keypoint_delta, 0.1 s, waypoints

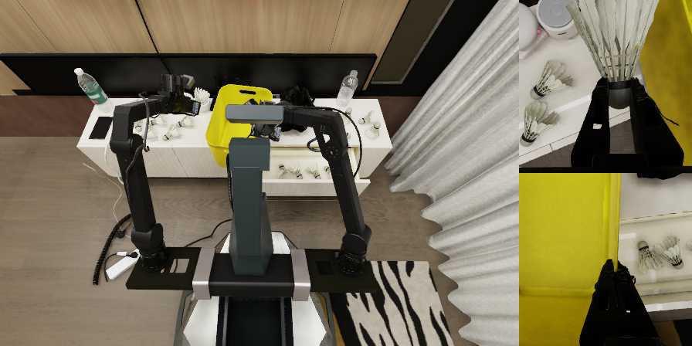R 24 767 597, 4 82 57, 99 6 -15, 3. L -257 749 722, 28 70 66, 93 -2 -38, 17. Camera 950, 0 88 48, 100 0 0

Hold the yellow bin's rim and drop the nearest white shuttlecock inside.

R501500500500501499492501501 L524475499488494510519493498
